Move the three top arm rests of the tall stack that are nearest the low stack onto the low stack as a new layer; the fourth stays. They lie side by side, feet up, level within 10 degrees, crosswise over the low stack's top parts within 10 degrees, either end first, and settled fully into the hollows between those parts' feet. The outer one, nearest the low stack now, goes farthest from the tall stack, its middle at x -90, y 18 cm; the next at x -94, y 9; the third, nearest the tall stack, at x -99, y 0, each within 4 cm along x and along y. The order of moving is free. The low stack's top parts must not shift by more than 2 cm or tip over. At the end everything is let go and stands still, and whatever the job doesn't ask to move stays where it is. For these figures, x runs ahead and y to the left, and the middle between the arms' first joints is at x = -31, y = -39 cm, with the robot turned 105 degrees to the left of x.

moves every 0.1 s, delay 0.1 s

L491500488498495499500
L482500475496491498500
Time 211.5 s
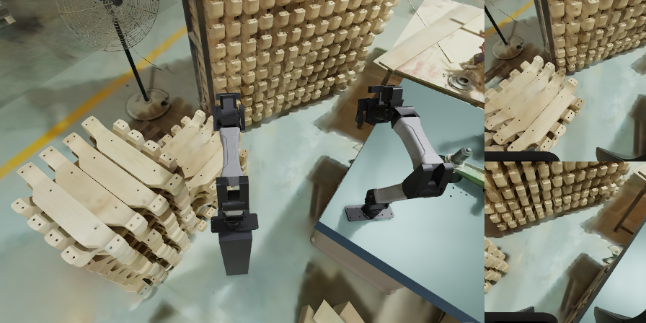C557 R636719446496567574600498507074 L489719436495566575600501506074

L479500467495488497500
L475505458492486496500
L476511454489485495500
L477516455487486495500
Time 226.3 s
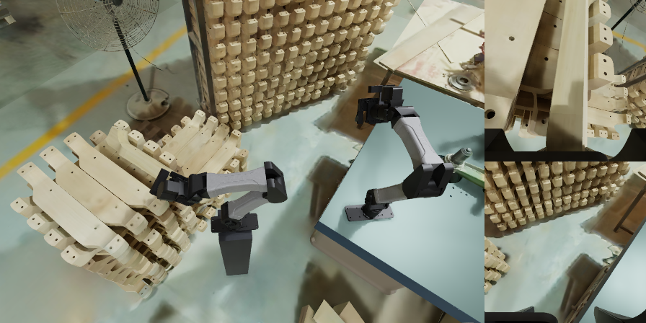C557 R636718446496567574600498507074 L444737371451565558543461581042

L485491503482496512490
L484494502482497512490
L483497501482498513490
L482498499486499512490
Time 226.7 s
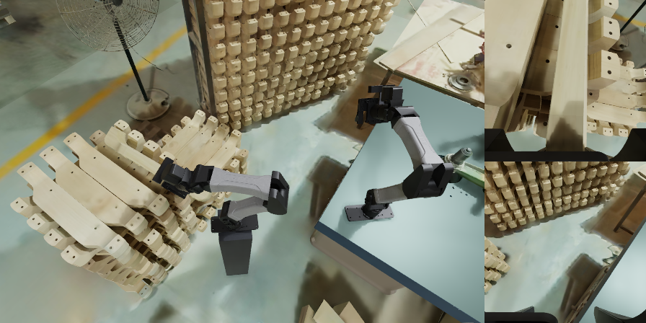C557 R636718446496567574600498507074 L444737374447572544544479587042

L482500498486499512490
L481502498484500512490
L481502499484500512490
L481501497488500511490
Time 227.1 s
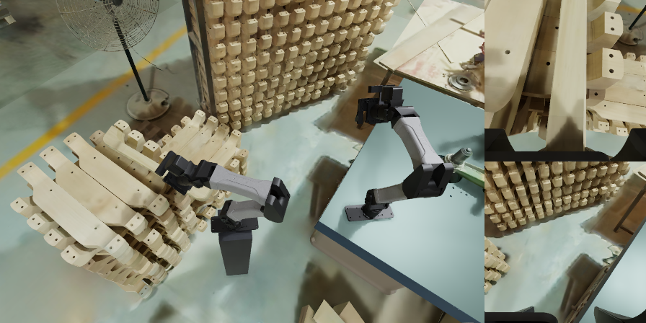C557 R636718446496567574600498507074 L443737375443574536546492589041

L483501496491500508490
L485501496494501507490
L485501496494501507490
L485501497494501507490
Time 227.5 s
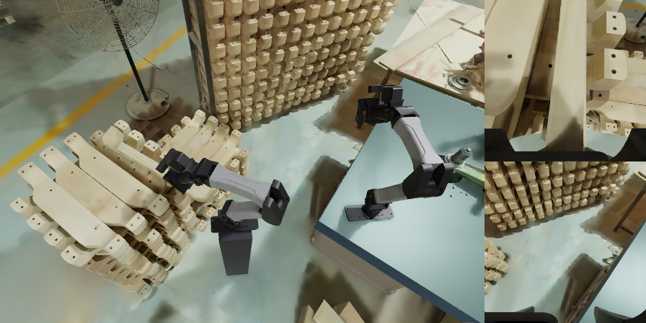C557 R636718446496567574600498507074 L442737375441574533546496589041

L485501496494501507490
L487501497495501506490
L488501497496500505490
L488501498496500505490
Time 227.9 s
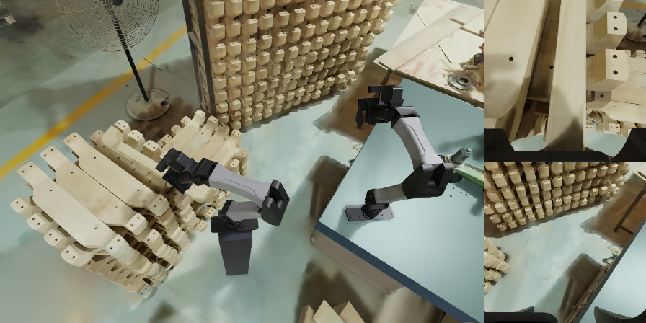C557 R636718446496567574600498507074 L441737375440573532546499589041

L490501498497500504490
L493502498498499503490
L496503498
L498503498
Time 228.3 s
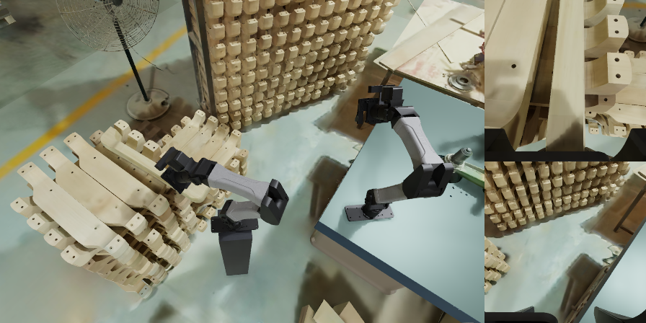C557 R636718446496567574600498507074 L439736375438572532548503588041

L498503498
L499503498
L500503498
L500503498
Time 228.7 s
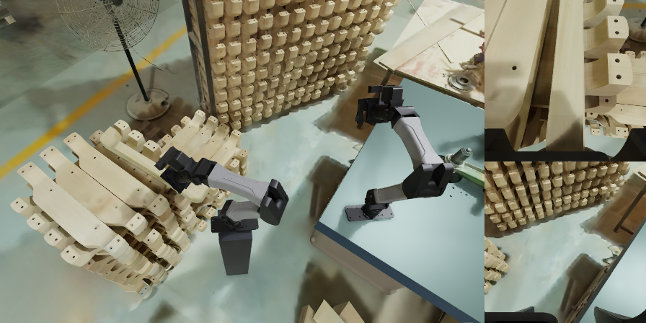C557 R636718446496567574600498507074 L439736375437571531548504588041

L500503498
L500503498
L501503498
L501503498
L501503498
L501503498500498499521
L501503498500498499521
L501503498500498499521
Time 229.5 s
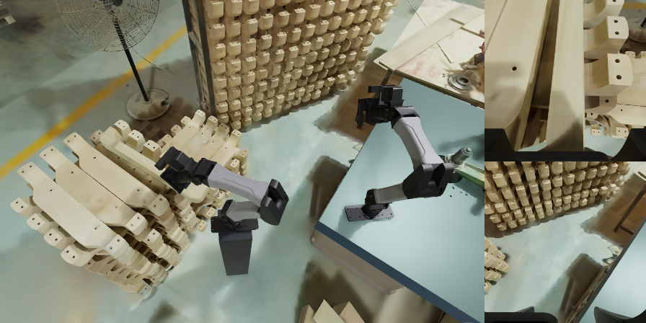C557 R636718446496567574600498507074 L438736375437571531548504588041

L504500498
L505498498
L505498498
L505498498
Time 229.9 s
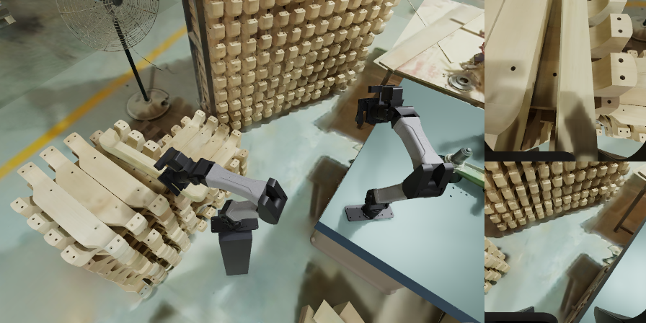C557 R636718446496567574600498507074 L437738375437572530548505588063

L505498498
L493495506502500498500
L480491513503501497500
L477490515503501498500
L467488521504502500500
L461488525505502502500
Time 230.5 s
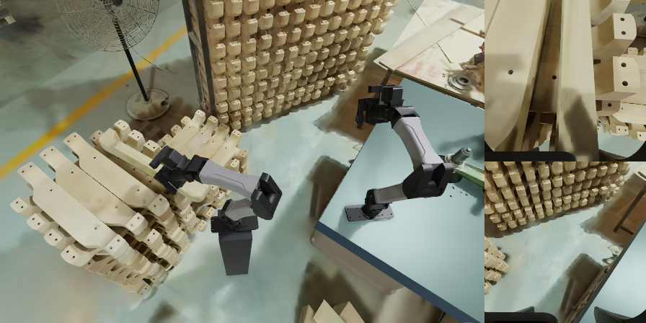C557 R636718446496567574600498507074 L434738377441575529548503588063

L459486526505502503500
L454486529506501505500
L452486530506501506500
L451487531506501506500
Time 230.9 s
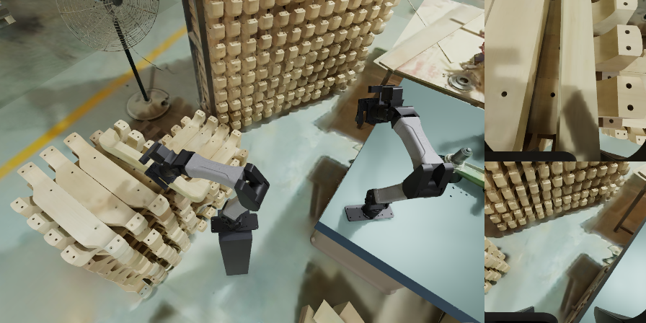C557 R636718446496567574600498507074 L425738382443577530548502588063

L449487532505501506500
L447487532505501507500
L454487527504500507500
L458488524504500507500
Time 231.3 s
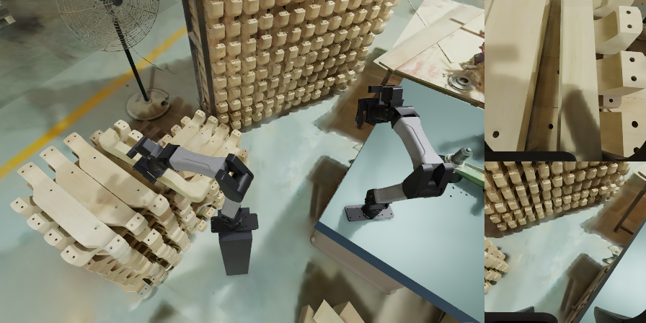C557 R636718446496567574600498507074 L413738389444577531548500587063

L461488522504500507500
L468489519504500506500
L476490514503500506500
L483491510503500506460
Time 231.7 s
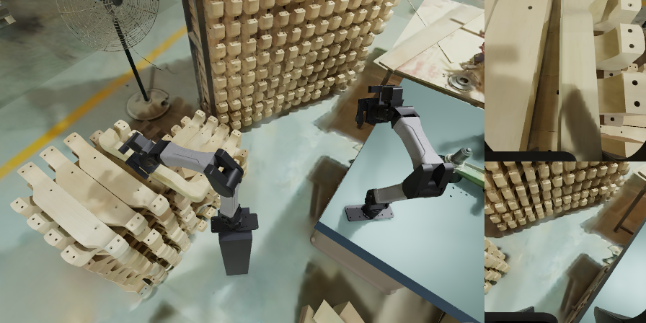C557 R636718446496567574600498507074 L407738393444576531549500587063

L484491509503500506460
L483491507502499506460
L481491503502498506462
L482491503502498506462
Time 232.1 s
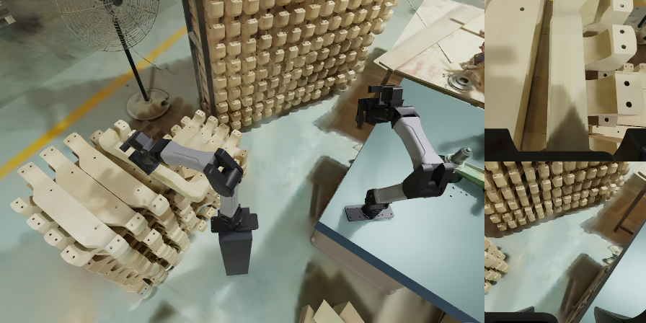C557 R636718446496567574600498507074 L407738395444576533550499586038

L482491503502498506462
L482475504502498506490
L482459506502499506490
L484444508502499506490
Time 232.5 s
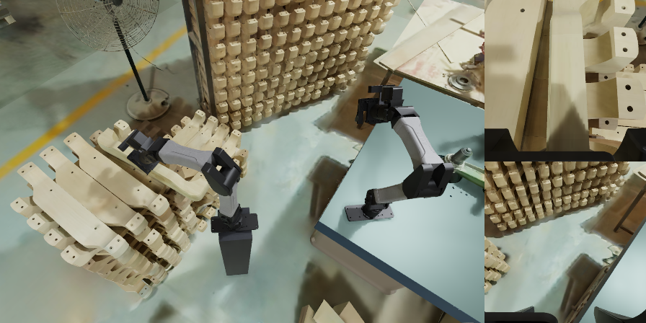C557 R636718446496567574600498507074 L405738396445577532549499587038

L491429510503500507490
L499420523505504508490
L502428525508505510490
L501426533510506512490
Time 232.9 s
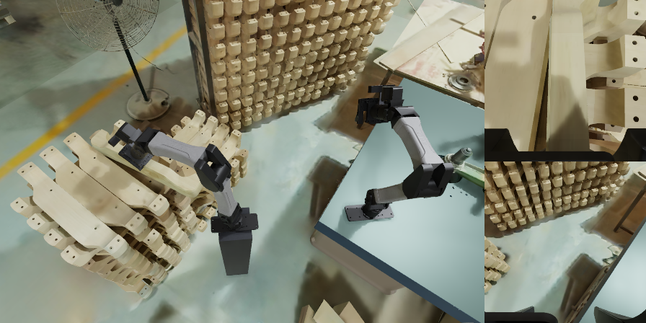C557 R636718446496567574600498507074 L402730395448582525547503588038

L506432545510508512490
L507441541510507510490
L510444547511508510490
L512444546512508509490
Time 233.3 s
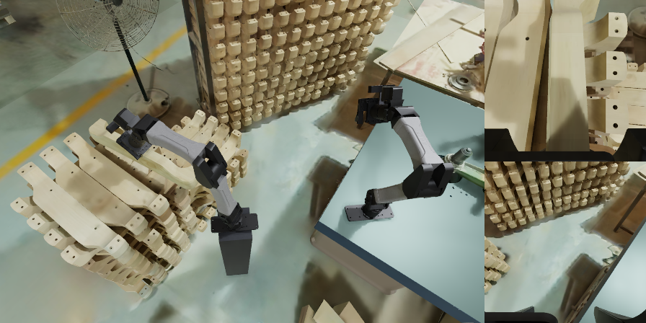C557 R636718446496567574600498507074 L401722402448581525550505587038

L516445549511507509490
L519445554512507510490
L522445555512506510490
L526448555513505510490
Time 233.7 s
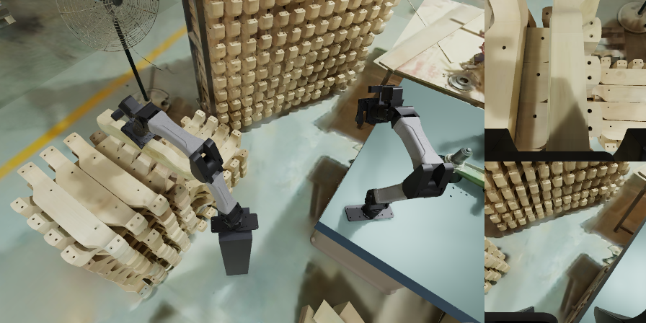C557 R636718446496567574600498507074 L404720411451583527554505584038

L527451552513503510490
L529454549513501509490
L521455535512500509490
L520455535513499509490
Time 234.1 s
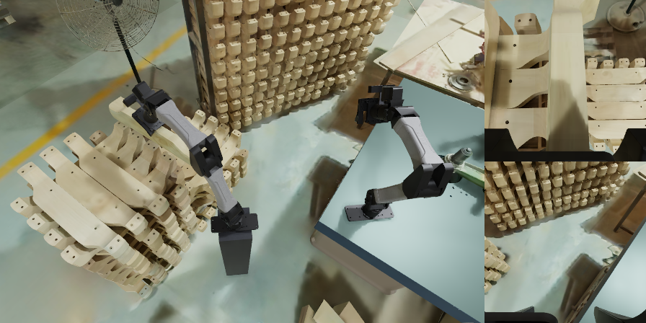C557 R636718446496567574600498507074 L412718427452583529558505581038

L522455537513499509490
L524454542513499509490
L519453534514499510490
L522459537515500508490
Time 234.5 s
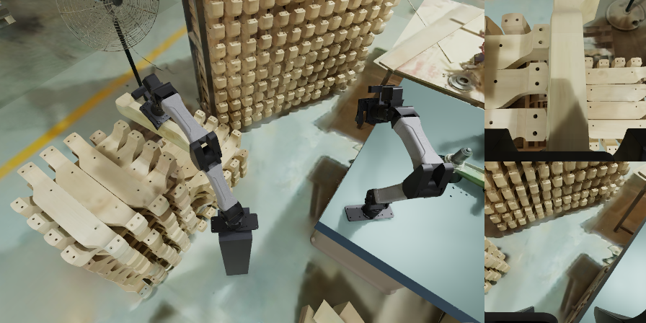C557 R636718446496567574600498507074 L417719436451583527557507582038

L524465537515500507490
L521467538515499508490
L519474541516499507490
L517479543518500506490
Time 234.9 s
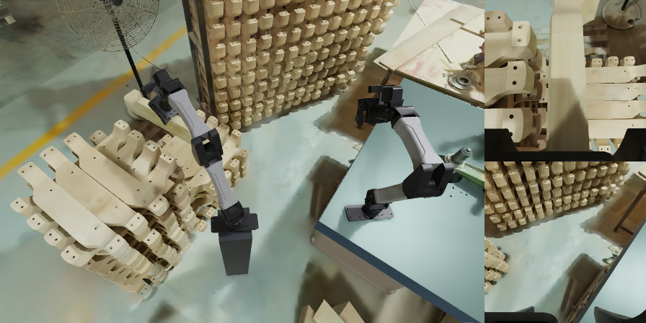C557 R636718446496567574600498507074 L424722444452584527558507581038

L513481544520499507490
L509486546522499507490
L507490546522499506490
L507490548523499506490
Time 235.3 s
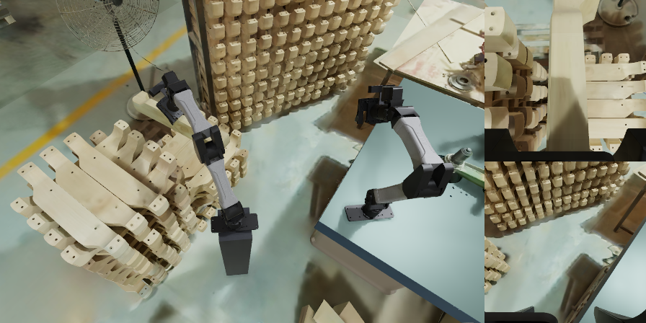C557 R636718446496567574600498507074 L428730451454585527557505582038

L505477542522500507490
L506476546523501507490
L507478549524501506490
L509484553524501506490
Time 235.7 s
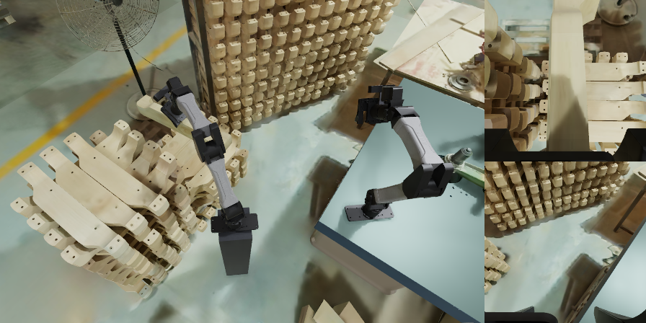C557 R636718446496567574600498507074 L429741457455584529555501583038

L508479547522501505490
L510482548522502504490
L511483548523502504490
L511485552524502503490
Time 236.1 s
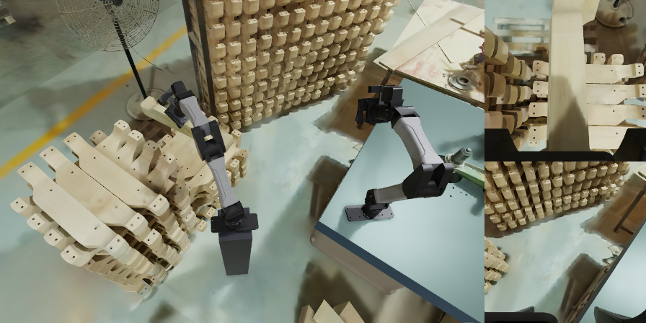C557 R636718446496567574600498507074 L431750463455584531555499584038

L509475548524502504490
L510477550525502503490
L511478551526503502490
L511483555527503502490
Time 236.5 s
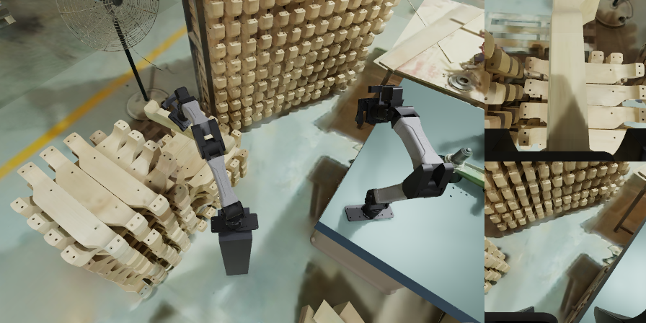C557 R636718446496567574600498507074 L432762467456584532553495585038

L510475552526504502490
L511477551527504501490
L512479552527505500490
L511482555529505500490
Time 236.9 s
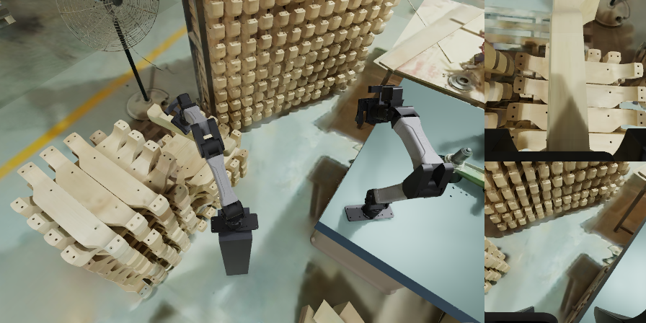C557 R636718446496567574600498507074 L433773471457583535552491585038

L510472554528505501490
L510474554529505501490
L511474556529505501490
L510478560531505500490
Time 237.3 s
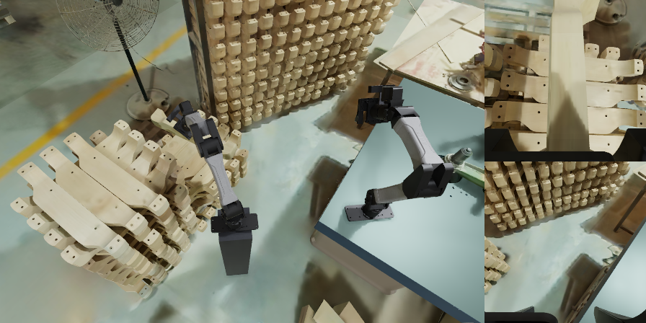C557 R636718446496567574600498507074 L434784473460583538551486585038

L509469558530505501490
L510470559530505500490
L511471560530506500490
L510475564532506500490
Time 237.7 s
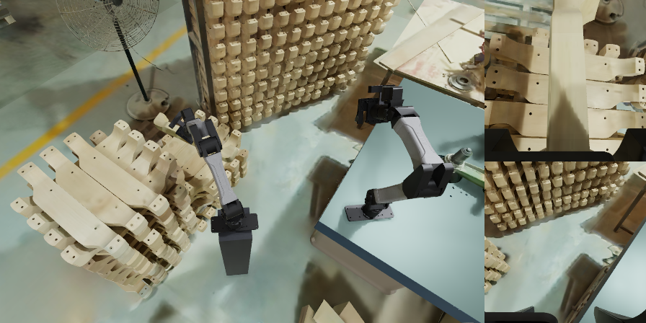C557 R636718446496567574600498507074 L435797476462582542550481584038

L509465562531506501490
L509452556529506501490
L509439553527506502490
L507431554527506503490
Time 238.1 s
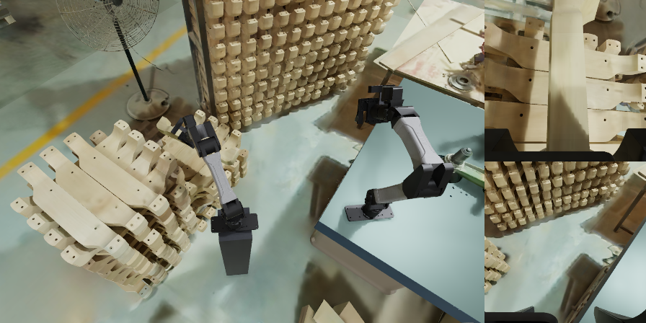C557 R636718446496567574600498507074 L436807477464582545549476584038

L505428556528505503490
L505429555527505503490
L505431552525505503490
L503434546523505504490
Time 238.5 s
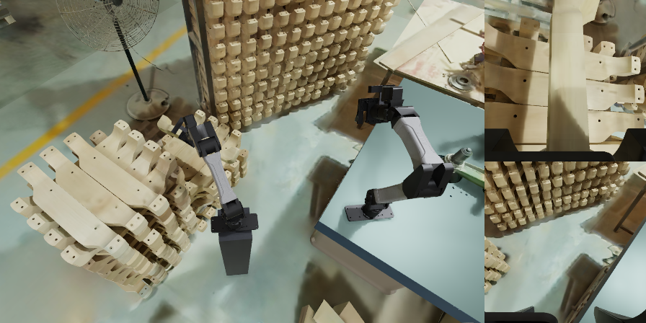C557 R636718446496567574600498507074 L437806480465580549549472582038

L498437540521504505490
L493454539520502504490
L487471537520500503490
L486490536519499502490
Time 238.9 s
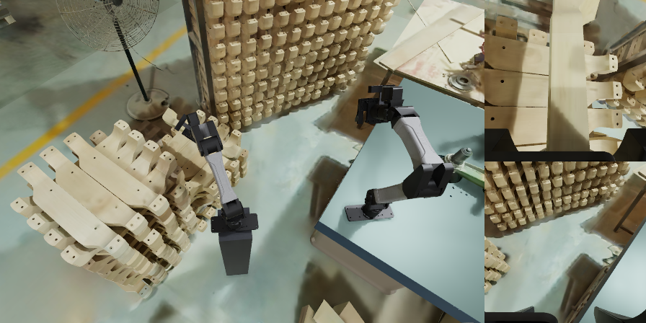C557 R636718446496567574600498507074 L442803487469576558553463576038

L487495529516499502490
L489514527514499501490
L492535522511499499490
L494550519509499497490
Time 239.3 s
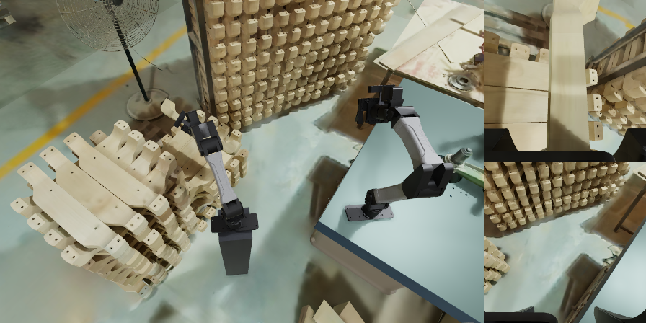C557 R636718446496567574600498507074 L440799495469566568553453570038

L497559514508499496490
L498560511507499496490
L497547512508499497490
L494538516511499498490
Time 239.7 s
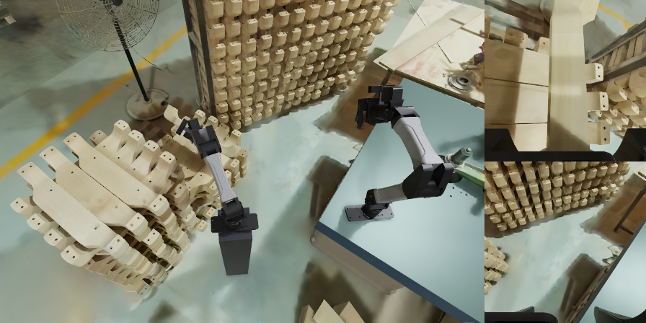C557 R636718446496567574600498507074 L441814497471566569551449569038

L492531521514499499490
L490517525516499500490
L491518525516499500490
L492522522516499499490
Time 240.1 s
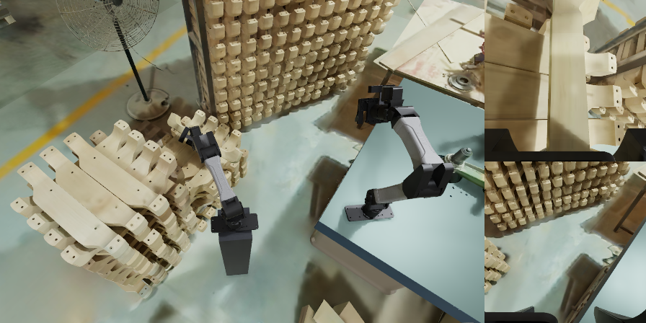C557 R636718446496567574600498507074 L442831498474566570548446569038

L493519519514499500490
L494524512512499499490
L496526507510499498490
L496525507510499498490
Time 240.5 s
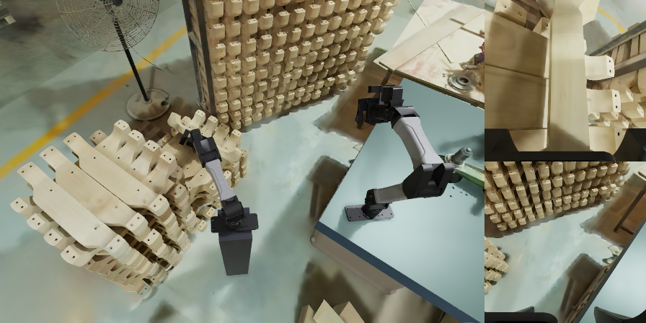C557 R636718446496567574600498507074 L442837503474561575547440565038

L497522506510499498490
L497517506510499498490
L495511507510499499490
L494505507510499499490
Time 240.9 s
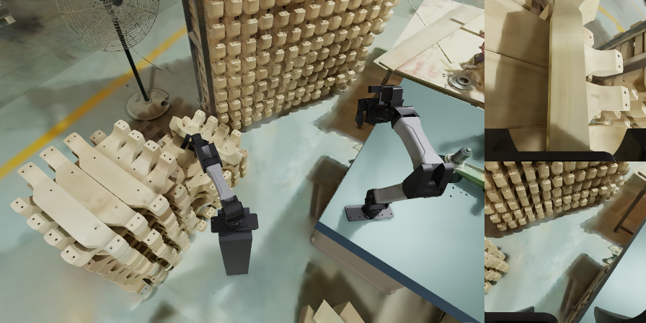C557 R636718446496567574600498507074 L443845503476560576545437564038

L494504507511499498490
L495508504511499497490
L496509502510499497490
L496510500510499497490
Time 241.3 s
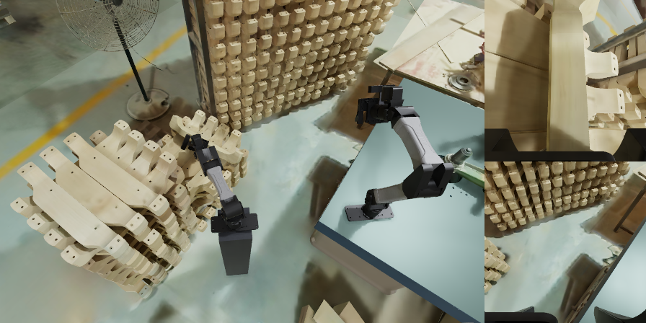C557 R636718446496567574600498507074 L443846505477556579543433560038

L495510499511499496490
L495510498510499497490
L495510496508499498490
L495509495506499499490
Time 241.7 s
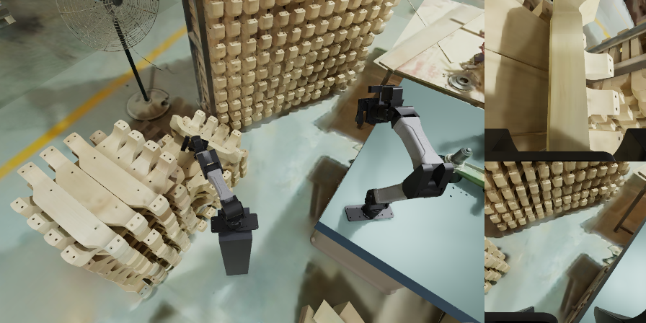C557 R636718446496567574600498507074 L443847507479553582541428557038

L495509495506499500490
L495509495505499500490
L495509495505499500490
L496508495504499500490
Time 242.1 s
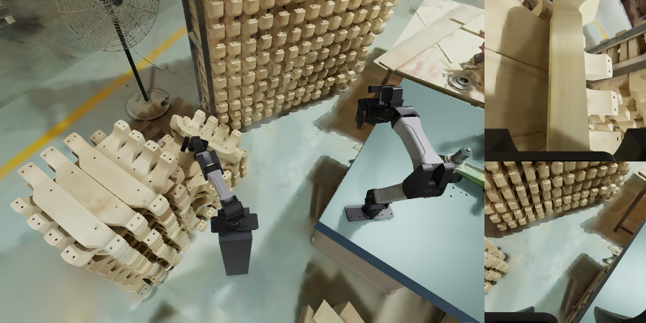C557 R636718446496567574600498507074 L443847507479551583539427555038

L496508495503499501490
L497507495
L497506496501499503490
L497506496500499503490
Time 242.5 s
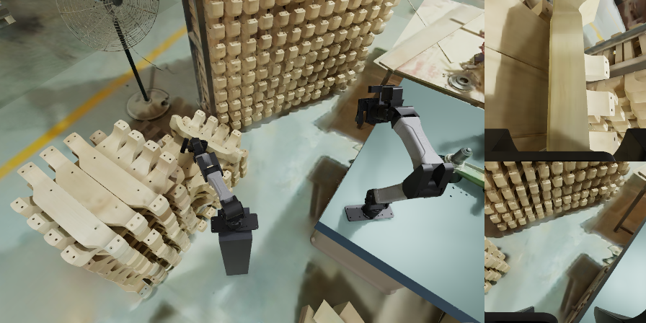C557 R636718446496567574600498507074 L443847507480549585538424552038

L497506496500499503490
L497506497500499503490
L498505497499499503490
L498505497499499503490
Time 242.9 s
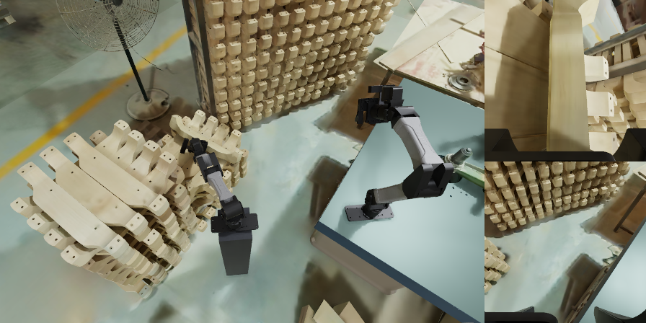C557 R636718446496567574600498507074 L443847507480548586538423552038

L498505497
L498505497
L499505497
L498504497
L498505497
L499504497
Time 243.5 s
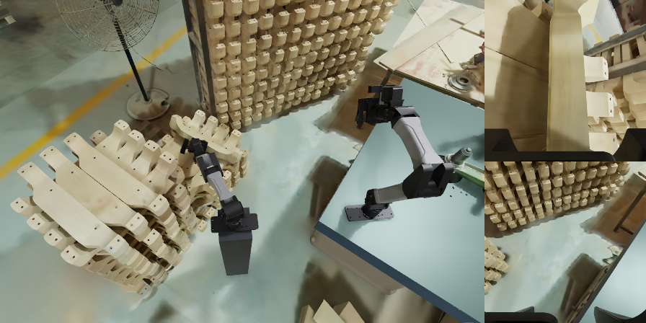C557 R636718446496567574600498507074 L442847507480547586538423551038

L499504497
L500504497
L500504498
L500504498
